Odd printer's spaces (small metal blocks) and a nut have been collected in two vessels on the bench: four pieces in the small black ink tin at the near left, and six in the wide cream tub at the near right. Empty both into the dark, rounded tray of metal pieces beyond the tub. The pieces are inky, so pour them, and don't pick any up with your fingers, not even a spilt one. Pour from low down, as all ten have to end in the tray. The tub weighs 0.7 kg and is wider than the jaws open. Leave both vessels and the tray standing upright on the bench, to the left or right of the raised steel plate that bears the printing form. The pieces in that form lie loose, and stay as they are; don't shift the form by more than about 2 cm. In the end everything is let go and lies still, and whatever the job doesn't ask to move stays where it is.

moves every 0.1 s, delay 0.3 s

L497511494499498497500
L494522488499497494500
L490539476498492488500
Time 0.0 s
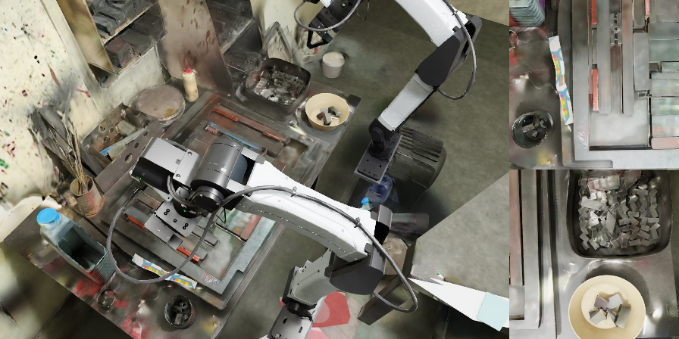C557 R544655458463590522554502584098 L464654327461589525552499585098

L488548469497490485500
L488559461495488480500
L488564457494486478500
L488566457494483476500
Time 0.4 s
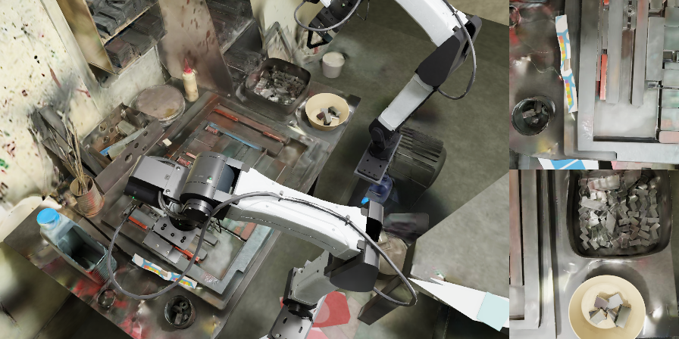C557 R544655458463590522554502584098 L462668318473595517541495591098

L489567457493481475500
L490562461492480475500
L492558465491479474500
L495549474491481476500
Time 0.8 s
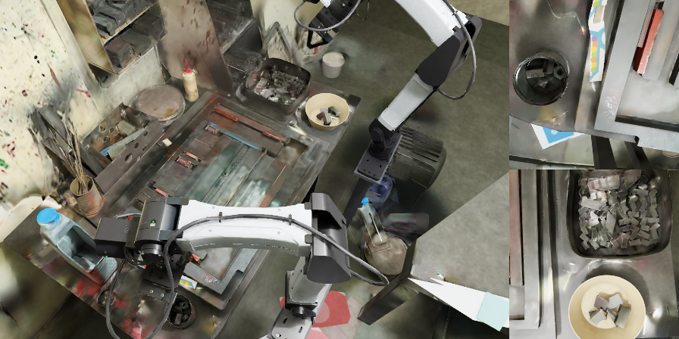C557 R544655458463590522554502584098 L459690305500600509522491597098

L494539480491482480500
L493523488493486488500
L492514493494490493500
L493504495496493498500
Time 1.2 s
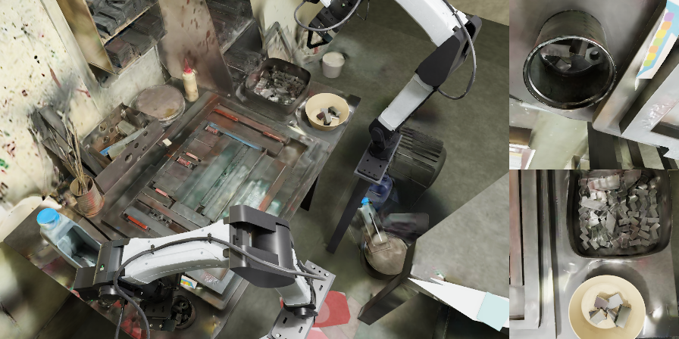C557 R544655458463590522554502584098 L459707299527596504504494600098

L492500496497496500500
L493498496497498501500
L493498496498498501500
L494498496
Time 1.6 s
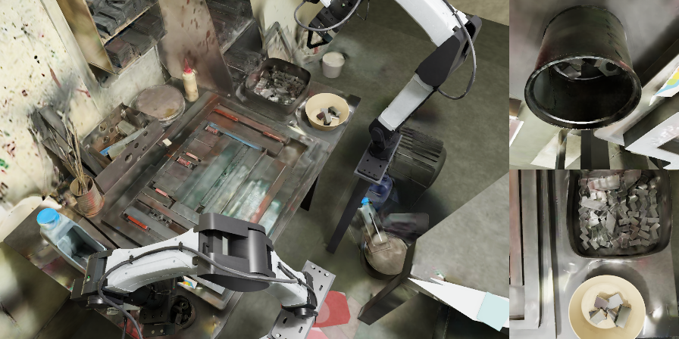C557 R544655458463590522554502584098 L459711298534594504496498600098

L494498497
L496498497
L498499497
L499500498
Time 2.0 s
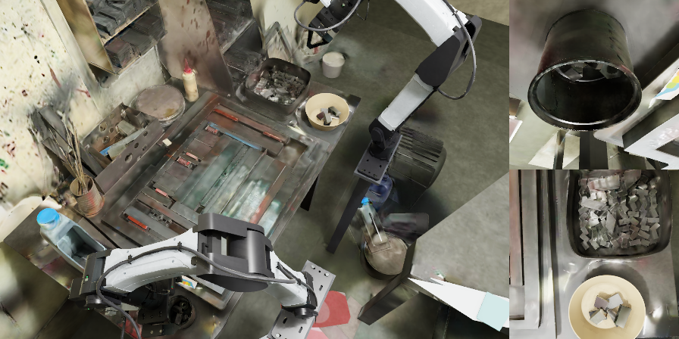C557 R544655458463590522554502584098 L458711298533594503495499600098

hold
hold
hold
hold
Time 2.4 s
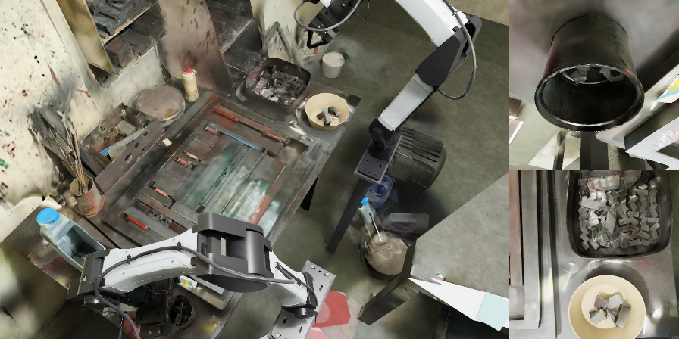C557 R544655458463590522554502584098 L457711297533594502494500600098

R504510503498499500500 L500512500500500497500
R507520505497498500500 L500524500500500493500
R514536510494495499490 L502535500501500488500
R519545512492492499490 L502539499501500486500
R525555515489489499473 L501532499501501489500
R526562517487486499478 L501523500501501491500
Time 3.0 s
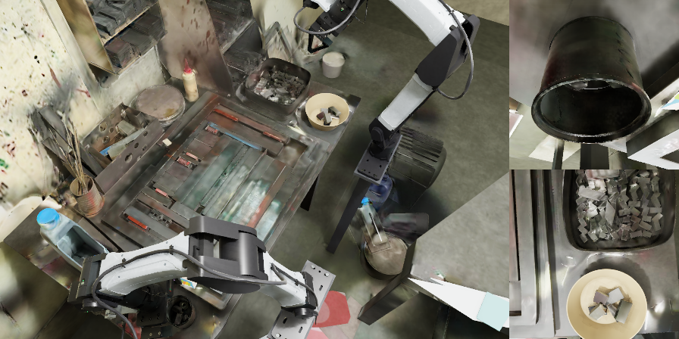C557 R547663460466593517556505583094 L458717297541591503494500600098

R526567519485484498464 L499511500501501496460
R526570520484483498474 L499504500500501499460
R526567519484482498476 L500500501500501500460
R526565519483481497488 L500500501501501500460
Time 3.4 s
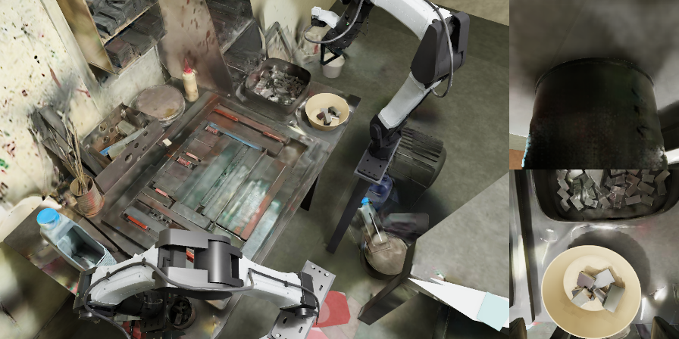C557 R558684466472596499553516583054 L458726297552586503494500600078

R519554512483482497494 L500500501501501500460
R514545507484483497500 L500500501501501500460
R506527505490485498500 L499486501500501503490
R501516505494488499500 L497472501500500507490
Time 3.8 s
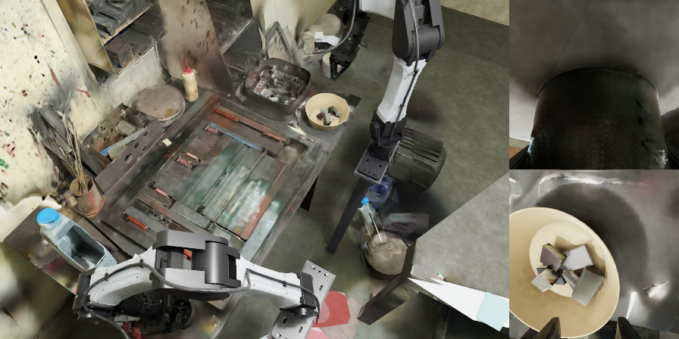C557 R568710470481593468542537583030 L458726297552586503494500600064

R498505507499493501500 L499459501500500509490
R497499509502496502500 L500447501500501513490
R496496509503498502500 L500453501500500512490
R496496509503498502500 L502466501500500509490
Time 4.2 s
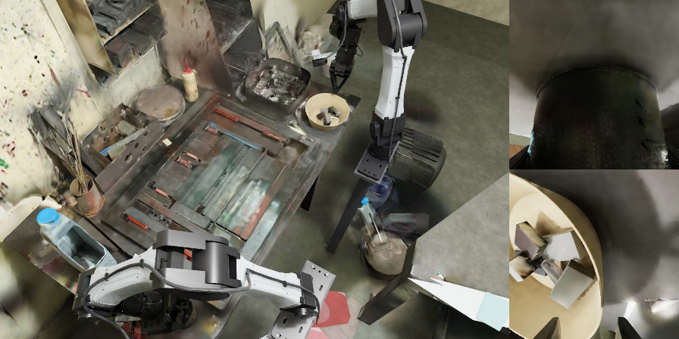C557 R569717469486589457536545582030 L459724297552586503494500600064

R496496508503498502500 L503482501500500504490
R496496508503498502500 L502488501
R496496508503498502500 L502489501500500503490
R497497506503498502500 L501490501500501503490
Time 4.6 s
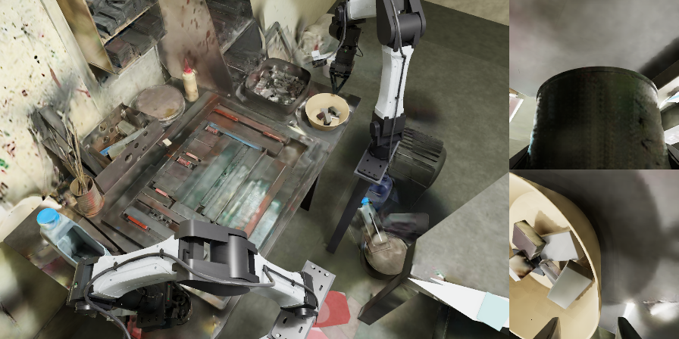C557 R569717469486589457535545582030 L459714297545589503494500600064

R498499504 L501490501500501504490
R498499502 L501490501500500504490
R498499502 L501490501500500503490
R499500501 L502494501
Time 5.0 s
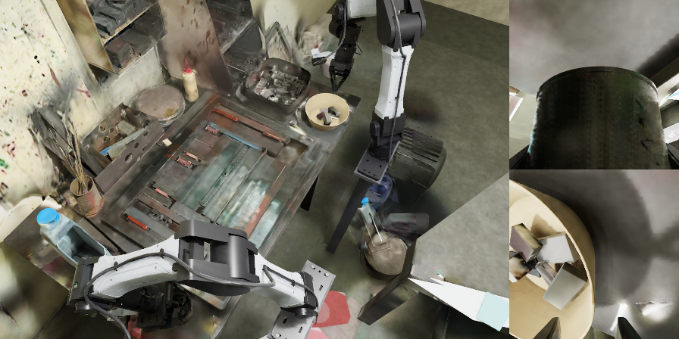C557 R569716471486590459533543584030 L459713297544590503494500600064

L503498501
L503501501
L502501501
hold
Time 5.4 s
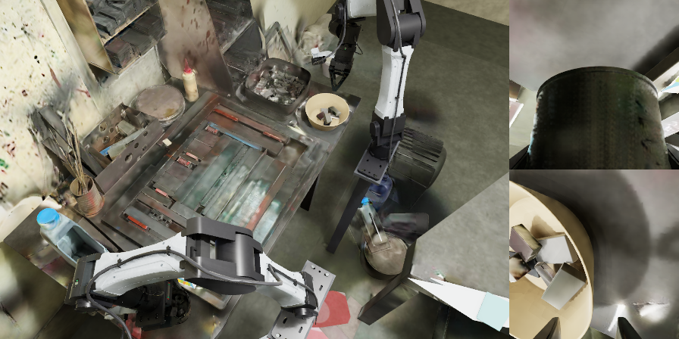C557 R569716471486590460533543584030 L459711297542591502494500600064

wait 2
R498509495 L504497511500505501490
R497518491 L507495522500509503490
R498525483498502500500 L511491540501517506490
R499527478496503499500 L511488552501522510490
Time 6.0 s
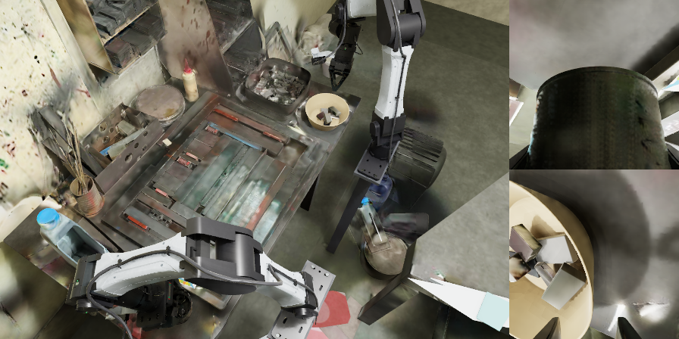C557 R568716472485591461532542585030 L460711297543590502494500600064

R499523479495503499500 L515488562502527510490
R498520480495503499500 L519489567503530510490
R499517483496503499500 L521491570504531509490
R500515484495503498500 L522492570504531509490
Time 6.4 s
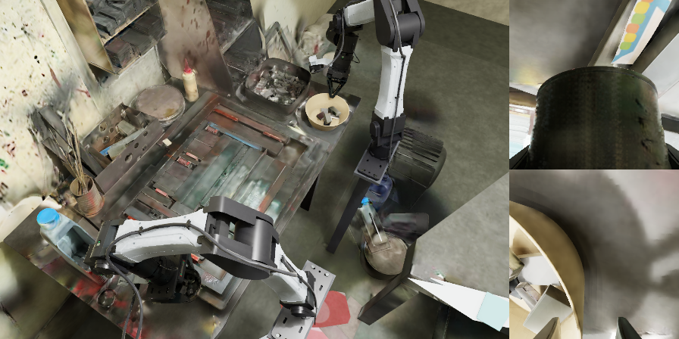C557 R567724469485591462531541586030 L465707313535593493518500598064

R501511486495503498500 L520491573506531510490
R502508488495503498500 L518490576508530511490
R503506489496503498470 L518493579509528510490
R503506489496503499470 L517495582510527509490
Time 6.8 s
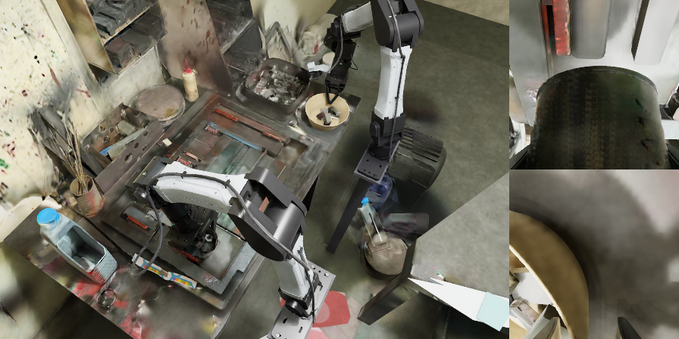C557 R566728467484591462531541586030 L474703337522597486554500584064

R503506489496503499491 L518496585511525509490
R503506490496502498500 L520500586511524507490
R503506490496502498500 L522502587511521507490
R503506490496502498500 L522502588513520507490
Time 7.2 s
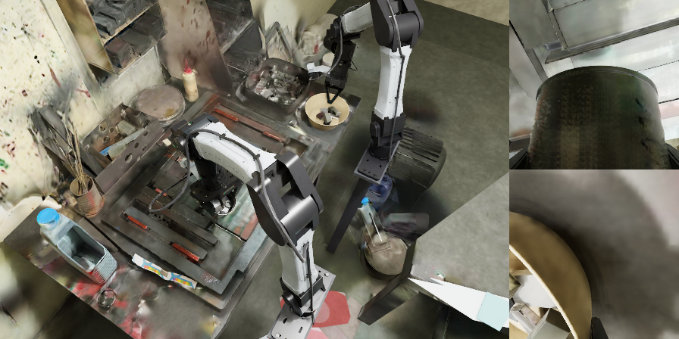C557 R566728467484591462531541586003 L483700361508599490579500561064

R498491489496504502498 L523502590514517506490
R493477488495505506498 L523502590515516506490
R494473490497504506498 L523503591516514505490
R496469492498503506498 L525503591517513505490
